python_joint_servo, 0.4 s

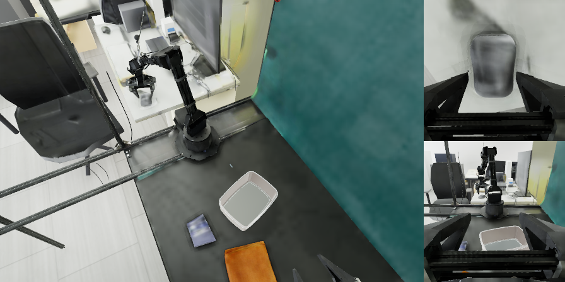R joints 1 -61 70 0 -17 -2, 1 -192 323, 0 99 14, 100 0 3, 63. L joints -162 20 12 0 55 36, -130 857 29, -1 3 -100, 96 -29 -2, 62. Camera -240 -164 951, 26 52 -82, 89 -45 0
right.servo_j([0.011, -1.069, 1.226, -0.006, -0.300, -0.035])
right.gripper.move(0.063)
left.servo_j([-2.825, 0.354, 0.216, -0.008, 0.963, 0.621])
left.gripper.move(0.062)

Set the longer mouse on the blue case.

left.servo_j([-2.821, 0.369, 0.217, -0.012, 0.958, 0.616])
left.gripper.move(0.063)
